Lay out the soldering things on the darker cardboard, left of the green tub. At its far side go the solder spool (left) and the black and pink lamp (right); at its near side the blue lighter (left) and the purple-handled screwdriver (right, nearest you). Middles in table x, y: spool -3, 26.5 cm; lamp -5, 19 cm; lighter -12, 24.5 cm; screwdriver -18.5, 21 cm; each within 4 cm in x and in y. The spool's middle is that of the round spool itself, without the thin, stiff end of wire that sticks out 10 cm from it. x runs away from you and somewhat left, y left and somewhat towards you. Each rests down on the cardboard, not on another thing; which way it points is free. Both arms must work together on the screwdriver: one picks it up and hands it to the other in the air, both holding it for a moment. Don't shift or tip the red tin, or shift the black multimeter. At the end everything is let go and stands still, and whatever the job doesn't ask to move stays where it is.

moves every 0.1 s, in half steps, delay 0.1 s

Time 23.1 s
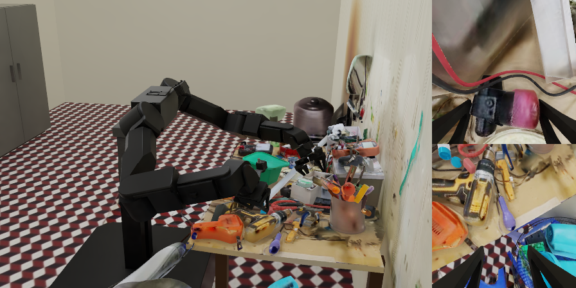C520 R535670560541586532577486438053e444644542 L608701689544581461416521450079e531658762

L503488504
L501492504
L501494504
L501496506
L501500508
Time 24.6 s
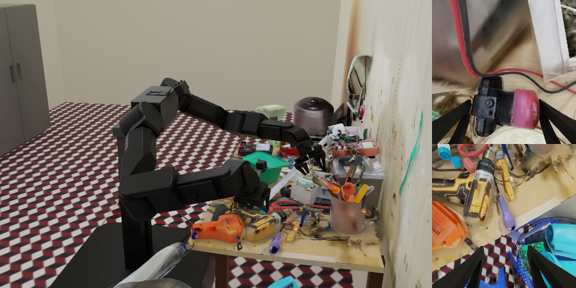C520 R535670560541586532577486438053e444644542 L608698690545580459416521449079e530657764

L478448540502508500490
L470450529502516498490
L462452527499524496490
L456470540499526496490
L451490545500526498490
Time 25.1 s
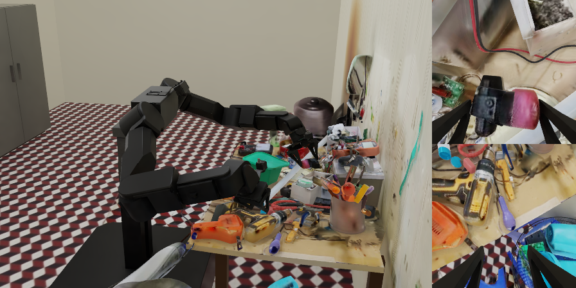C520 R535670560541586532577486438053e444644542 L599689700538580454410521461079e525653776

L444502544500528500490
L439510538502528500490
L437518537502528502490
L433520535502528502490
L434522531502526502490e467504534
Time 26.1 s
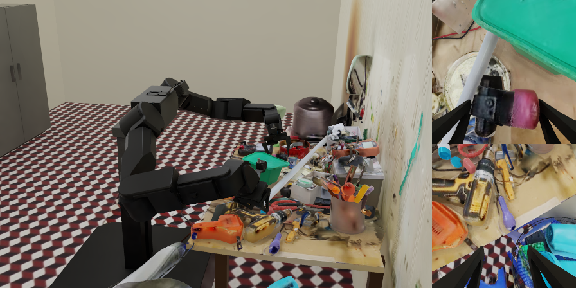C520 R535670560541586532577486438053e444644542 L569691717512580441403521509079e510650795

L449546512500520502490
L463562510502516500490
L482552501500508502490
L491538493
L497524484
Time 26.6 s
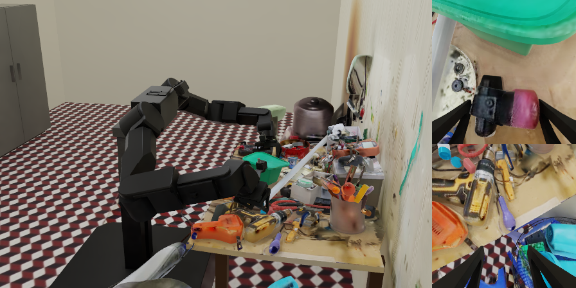C520 R535670560541586532577486438053e444644542 L560701722505581441405522523079e505654798

L497522484
L496524488e507500495
L498520488e507496495
L495518497503502504514
L501506496500500502513
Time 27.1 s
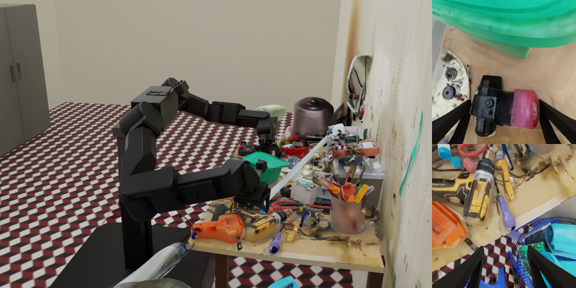C520 R535670560541586532577486438053e444644542 L559704720503580440405521523079e505655797

L504504497500500500512
L504506497
L502488514502496502500
L500466526501494504500
L509450543503484506500
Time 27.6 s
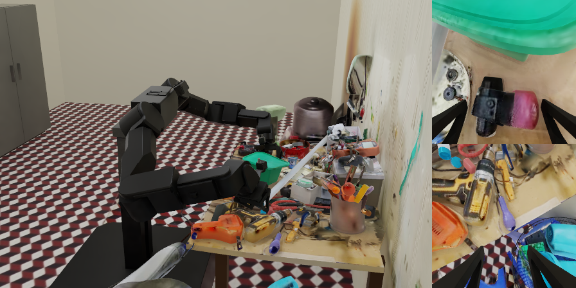C520 R535670560541586532577486438053e444644542 L559701720503579439404520521090e505652798

L516444550505474507500e485436531
L523462541508468509500
L523474527504466512500
L523486517504468512476
L523486515504468513476
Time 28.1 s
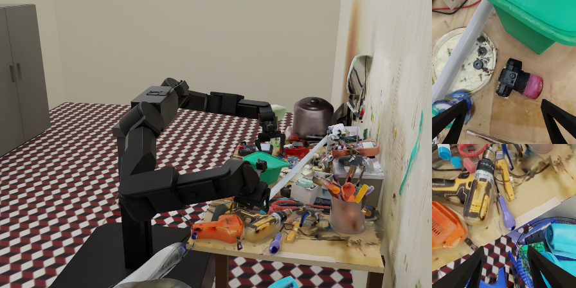C520 R535670560541586532577486438053e444644542 L566691728512581443401510493080e503643803

L525484516504466512486
L527486516504466512500
L523488515502466514500
L527488514504466512500
L526490510504466512500
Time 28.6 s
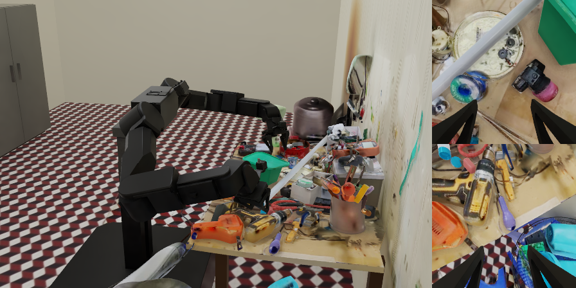C520 R535670560541586532577486438053e444644542 L573688732520584450407500463065e504640803

L526492508502468512500
L527494504502468512500
L529496505502466512500
L530496495500468512500
L529500493500470512500
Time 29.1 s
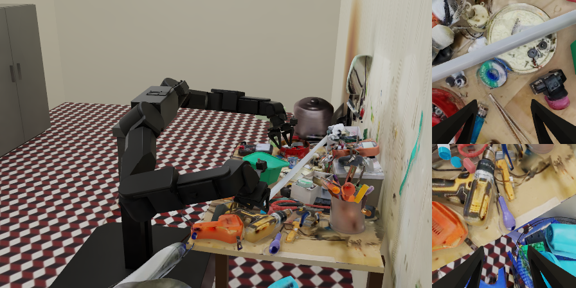C520 R535670560541586532577486438053e444644542 L581686739525589462428491431065e505640802

L520498489499484506500
L518506489499486504500
L519510491499480506500
L518512487499482508500
L512510486499490506500
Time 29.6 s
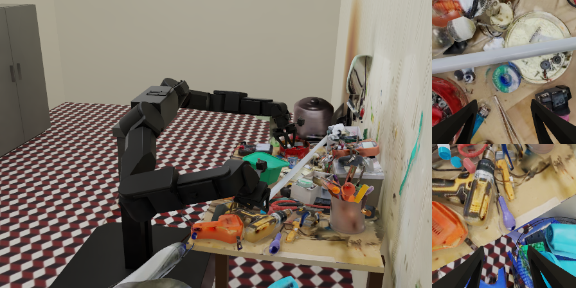C520 R535670560541586532577486438053e444644542 L585687739526591467441488420065e508641800

L510510486
L508514487
L508518485
L505522481
L502518486
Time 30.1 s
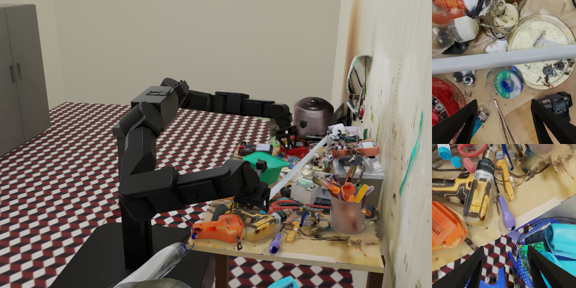C520 R535670560541586532577486438053e444644542 L587689738526591468445486418065e510642798

L500514488e507496495
L500510490e506496497
L499508494
L503500495
L503500495
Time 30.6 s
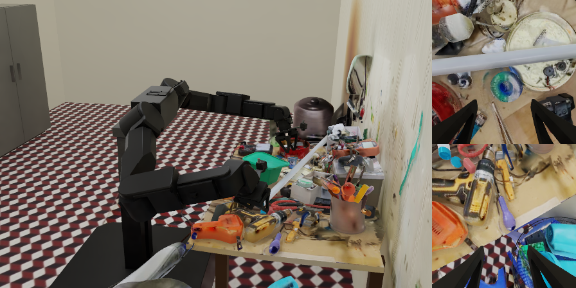C520 R535670560541586532577486438053e444644542 L587691737525591468444486418065e511642797

L501500496
L501500494
L501500494
L501500494
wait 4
L503508493
L506520489
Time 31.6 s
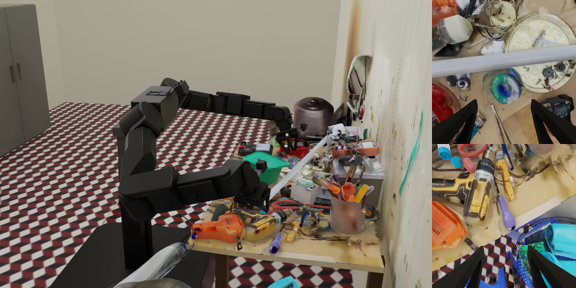C520 R535670560541586532577486438053e444644542 L587691736525591467444486418065e511642797

L508532485
L504538489
L501538494
L498536498
L493536497
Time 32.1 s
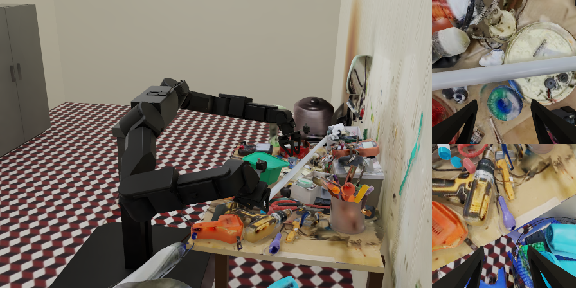C520 R535670560541586532577486438053e444644542 L591695733527590467444486418065e514644794

L493534497
L493534497
L494530499
L492528499
L492526499
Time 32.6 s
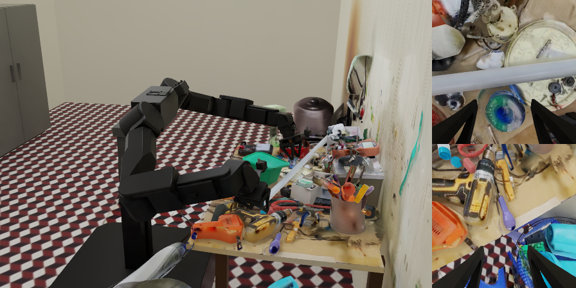C520 R535670560541586532577486438053e444644542 L591698732527590467444486418065e514645793

L492524499
L490522502
L490520502
L490520504
L490520504
L490518504
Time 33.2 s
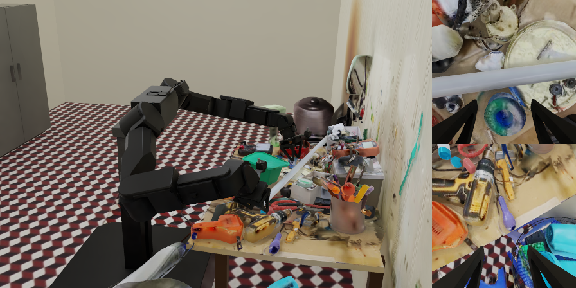C520 R535670560541586532577486438053e444644542 L591699732526591467444486418065e515646792

L492514501
L496506501
hold
hold
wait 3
L500498500500500500460
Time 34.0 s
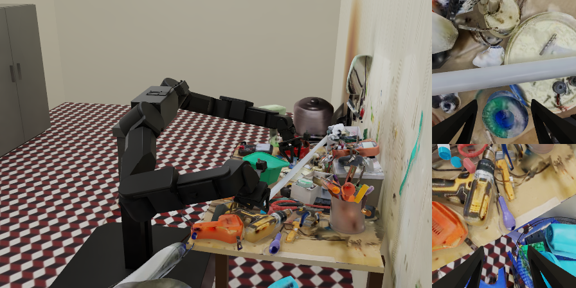C520 R535670560541586532577486438053e444644542 L590701732525591467444486418065e515646792

L500498500500500500460
L500498500500500498460
L500498500500500498460
L500500502500500500460
L498500502500500500460
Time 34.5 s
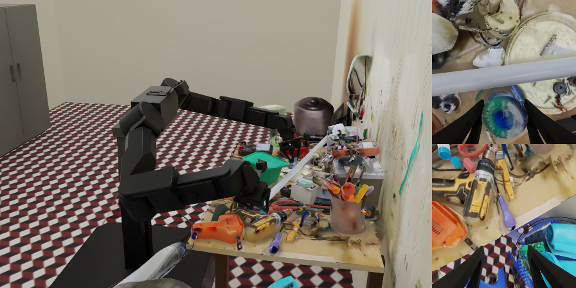C520 R535670560541586532577486438053e444644542 L591701732526591467444486418048e515646792

L500480502
L498460502
L502424500
L508394497
L519404503496500490490
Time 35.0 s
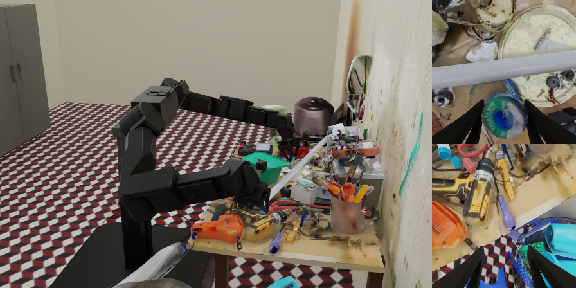C520 R535670560541586532577486438053e444644542 L588695731521593469444485419048e515645793

L517440507496498490490
L508476511
L504482510
L504482510
L504482510
L505482507
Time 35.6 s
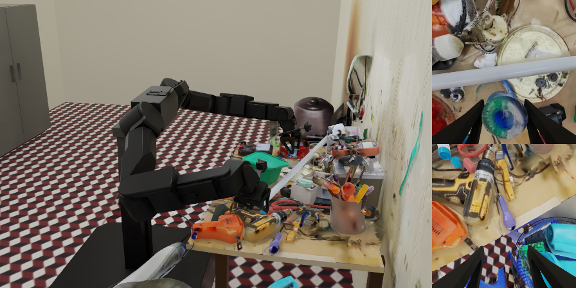C520 R535670560541586532577486438053e444644542 L590690731524592468444486418048e515642793

L507484503
L506486499
L504490499
L502494500
hold
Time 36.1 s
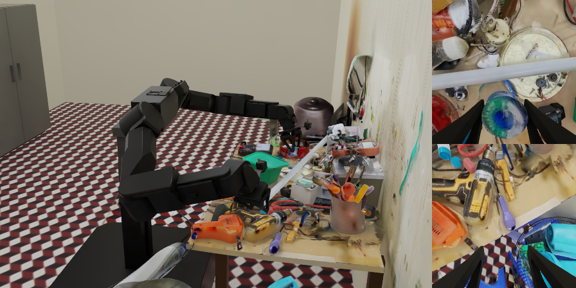C520 R535670560541586532577486438053e444644542 L590688732525591467444486418048e514642794

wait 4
L479504506506494501490
L455508507512488502490
Re497472494 L432516505516490501490
Re495466493 L421528499519492503490
R494500489494500503500 L416536497519492507490
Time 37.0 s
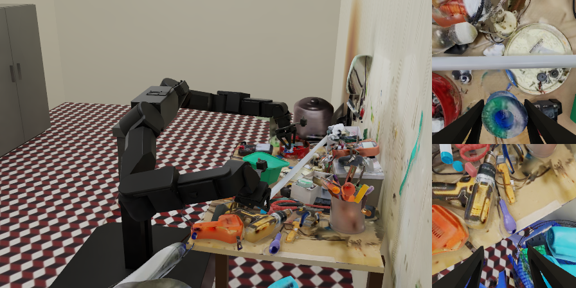C520 R535670561541585533578486439053e444643541 L584686735530593477454493411048e511640797

R499496494 L416532497517492505490
L423532498517492503490e490488512
Re497474496 L421538501515494506490e493486509
Re497474496 L439550500513498506490
R495502493 L465550498508498501490
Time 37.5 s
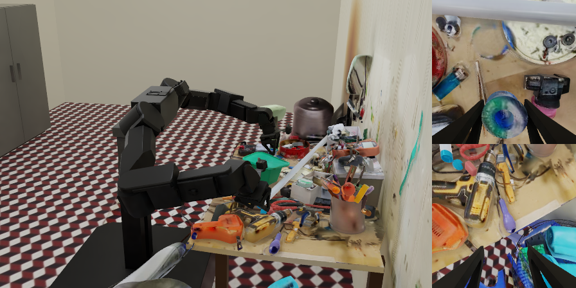C520 R535670561540586532578486439053e443639541 L566693736529596494465504407048e508639800

R497500496 L478556500507500503490
L479556495505502507490
L489540494503502506490
L495532495
L493530493e509498492
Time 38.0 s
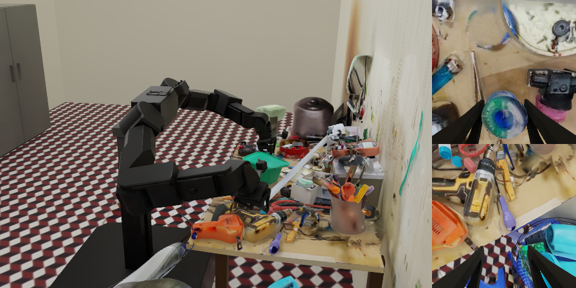C520 R535670560540586532578486439053e443637540 L565698737529596496466507406048e508641800

Re498484498 L493530493e511496492
Re498484498 L493520495503502504514
L503508495500502500514
L501508496500502500514
R501500504 L499510496
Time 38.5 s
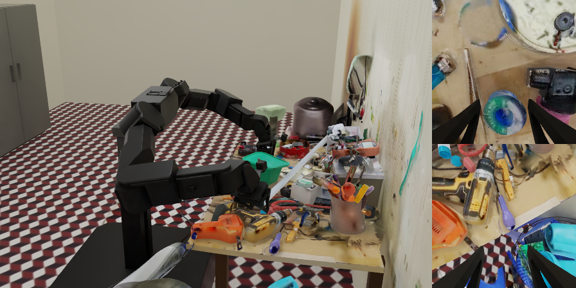C520 R535670560541586531578486439053e443635540 L564701737528596496465506406059e508640800

R505510503502498500500 L491486497503504504500
R508518501502494500500 L488462498505510505500
R510528496502492502500 L501450504509522507500
R515536495504494501500 L511456516516528510500
R518536497504494499500 L525474526518528513500e515448493
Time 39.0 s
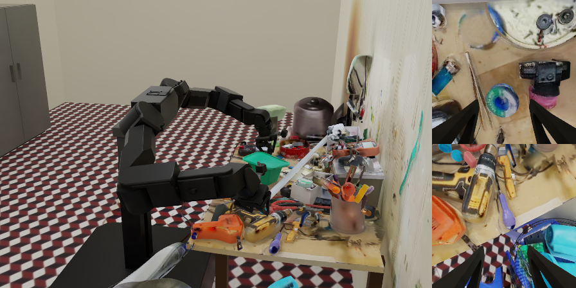C520 R536674559539586533581485443053e445637541 L563692736523597497451509413061e509635800

R515534495504492499500 L531490531519526515500e520450489
R515534495506492501500 L536494537520526513478
R517534493506494501500 L535500529519526515478
R519532493504496499500 L534504523517528516487
R517528495504496497500 L536504512517530516500e539464465
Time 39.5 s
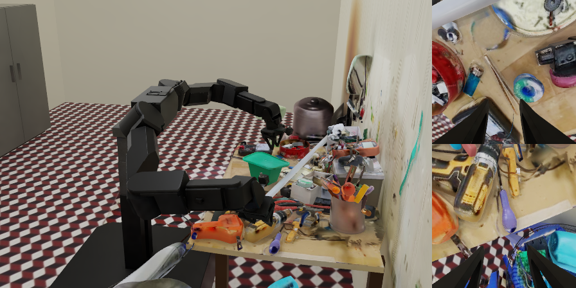C520 R538682558536586536585486450053e451643542 L570688743512599508428514433038e513625797

R516528497506494499500 L537506516517528516500e540458461
R514534498506494501500e526516510 L540506522520528513500
R518536497506494501500e528518510 L538512520519528515500
R515526495504494499500 L533518519519530515500
R516514499 L526514510511516508500e532468460
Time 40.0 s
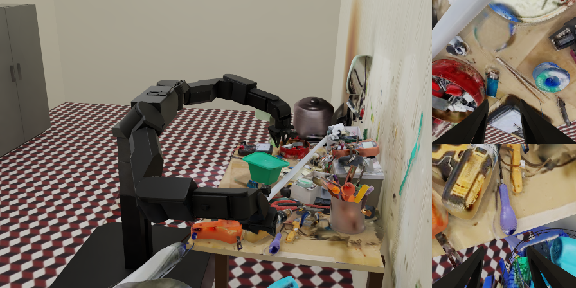C520 R540690556532586539589487456053e456647544 L577688747504598519410511458038e520619790

R515508508508500497500 L522516511511510506500e528462461
R509512505504498497500 L515516516515516508500
R511518506e513504504 L516524510513516508500
R508520511506498501500e511498502 L511524508509514509500
R501518506 L507524505507506505500e521478466
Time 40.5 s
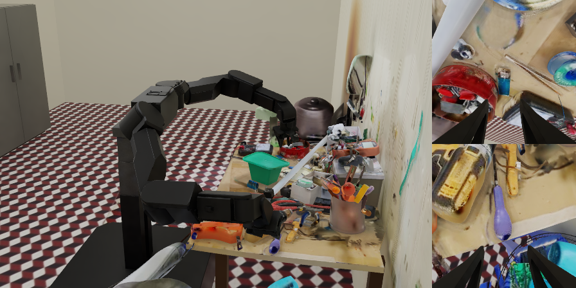C520 R543692557534584542589485456053e458651546 L581689750502597525405510469038e525614784

R509508505 L503526506e517474469
R512510512 L499518506507502503500
R513512516e508494501 L500520500
R508506511e503484495 L498520500
R496506503 L498516498
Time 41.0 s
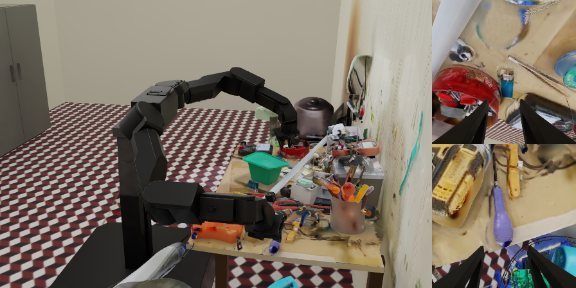C520 R544697559533584543589488456053e460651546 L582692751502597525405510470038e527611781

R499492496 L498516498e510496484
R502490498 L498516498e510496484
R502492502 L498510498505502503500
R500492502 L503504493
R500494500 L501504494
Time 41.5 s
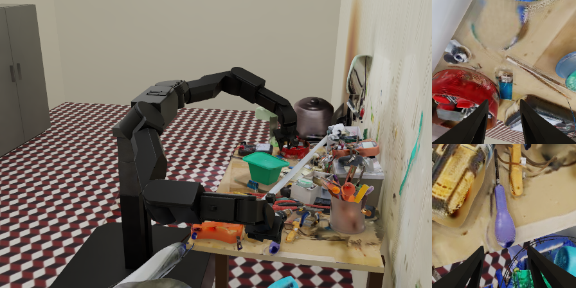C520 R544696558533584542589487456053e460650546 L581694751501596526405509470038e527611780

R500496500 L500504498
L498504502
hold
hold
hold
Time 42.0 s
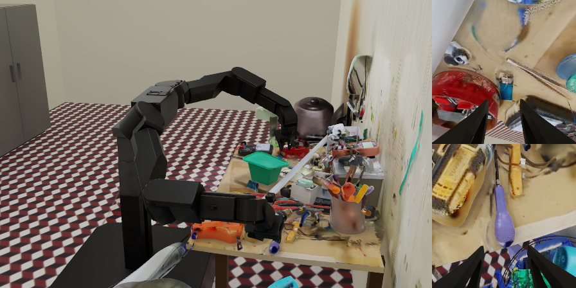C520 R544696558533584542589487457053e460650546 L582694751500596527405509471038e528612779

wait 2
R505514507 L498516500
R511526516 L498532498
R514534522 L495542505
R515536532e513506506 L491548509
R515530528e512496502 L492540513
R502528514496496503500 L496530511
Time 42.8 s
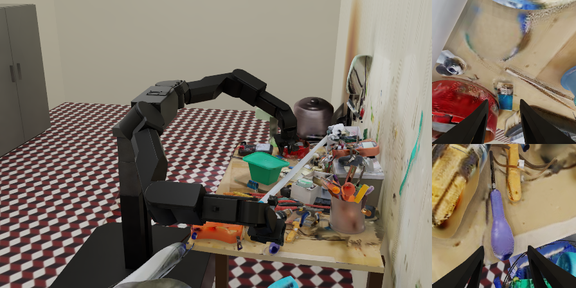C520 R547701561534583543589487456053e461651547 L582700751501597526405509471038e529614778

R507512505 L495526507
R509510509 L495526507
R508514511e510488500 L495526507
R508512513e510484498 L495522507
R500514510 L493520505
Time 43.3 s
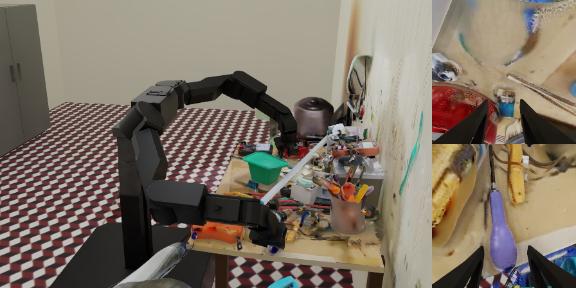C520 R548705563534584543589486456053e462650547 L582704752501597526405509471038e529616778

R504502499 L495520507
R504502501 L495518505
R504502501 L495514505e497516507
R504502501 L492510503e497514507
L494510499
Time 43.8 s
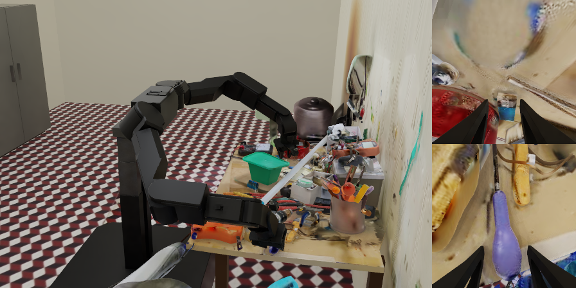C520 R548706564534584543589486457053e463650547 L582706752501596527405509471038e530617777

R504502501 L496504503
R502502502 L496504503
L497504505
L497504505
hold
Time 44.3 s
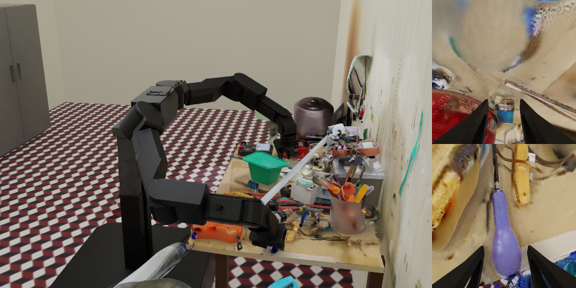C520 R548706564534584542589486457053e463650547 L582707752501596527405509471038e530618778

hold
hold
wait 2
R502500502500500500460 L498500502500500500462
R502500502500500500460 L498500502500500500462
R502500502500500500460 L498500502500500500475
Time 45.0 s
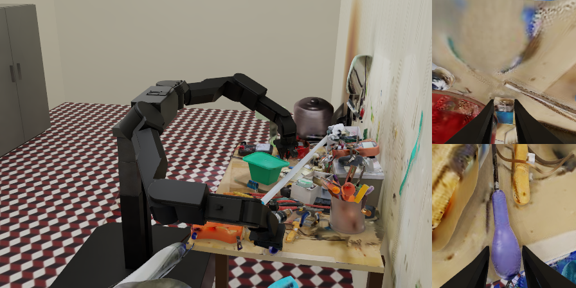C520 R548706564534584542589486457034e463650547 L582707752501596527405509471023e530618778

R500500502500500500467 L500500502500500500477
R500500502500500500467 L501500504500500500477
R500500502500500500467 L500500502500500500477
R493490483 L499478496
R484478466 L499456492
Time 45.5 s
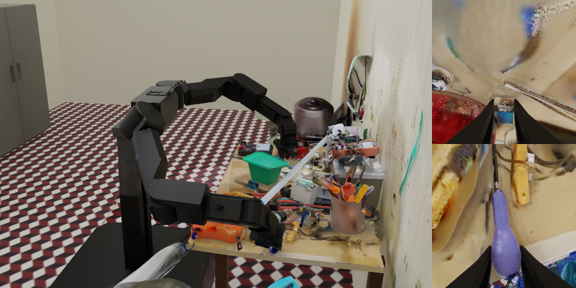C520 R548706564533584543590486458034e463648546 L581706752500596528405508471023e529617778

R485456460 L503420481
R487438458e485446482 L512388472
R493436467e487442484 L514418475497502492490
R492452475 L508464485497502494490
R492470487 L497498496e503484491
